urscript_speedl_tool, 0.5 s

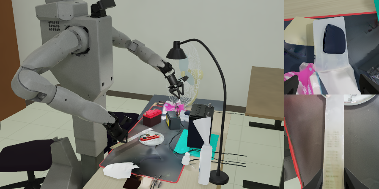R -100 831 1536, 33 82 47, 75 8 -65, 26. L 259 730 1985, 48 84 -25, -45 -1 -89, 75. Camera 896, 0 34 94, 100 0 0

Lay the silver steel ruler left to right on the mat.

speedl(in_tool([-0.014, -0.041, 0.062, 0.46, -0.07, -0.66]), a=5) # right
rq_move(198) # right
speedl(in_tool([0.000, 0.000, 0.000, 0.00, 0.00, 0.00]), a=5) # left
rq_move(41) # left
